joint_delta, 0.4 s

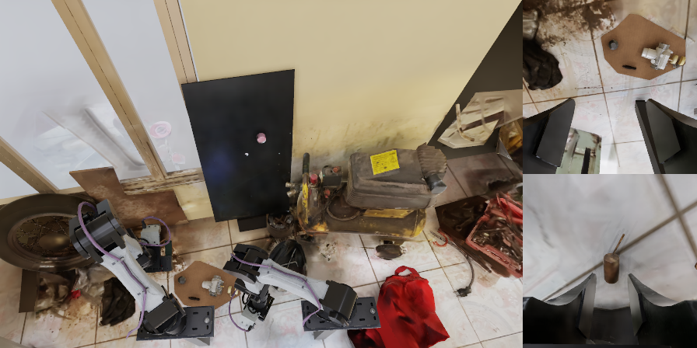R joints 60 195 88 16 -12 -90, 128 -6 23, -19 9 -98, 50 87 -1, 39. L joints 35 122 26 26 14 33, 216 354 324, 41 -1 -91, -1 -100 1, 86. Camera -148 -25 1443, 54 -1 -84, -5 -100 -2

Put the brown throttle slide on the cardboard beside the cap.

R474410380565501549508 L494503496507498497501
